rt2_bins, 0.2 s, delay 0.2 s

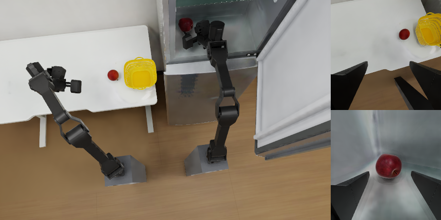R 593 -210 378, 86 36 -35, 38 -93 -3, 86. L 434 430 264, 44 -15 -88, -26 -96 4, 86. Camera -85 14 1224, 32 -4 -95, -13 -99 0

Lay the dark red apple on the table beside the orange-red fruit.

0 136 131 125 128 128 130 0 128 128 128 128 128 128 0
